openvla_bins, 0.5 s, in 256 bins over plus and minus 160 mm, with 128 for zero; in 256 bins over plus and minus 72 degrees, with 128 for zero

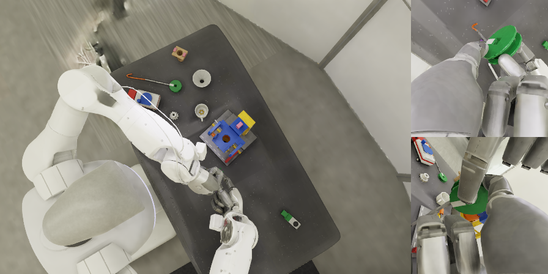R 32 143 1022, -67 -72 15, -19 -3 -98, 55, tips -54 -65 199, -52 -132 198, -23 -77 97, -4 -81 91, 15 -88 82. L 21 140 1003, 41 -14 90, 53 84 -11, 36, tips -46 76 198, -44 121 198, -21 75 100, -1 76 94, 18 83 84. Camera 1322, 0 -16 -99

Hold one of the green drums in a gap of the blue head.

128 128 128 128 128 128 32 128 128 128 128 128 128 128 128 128 128 128 128 128 128 128 129 128 131 129 128 128 0 132 136 125 131 117 125 128 128 128 128 128 128 128 128 128
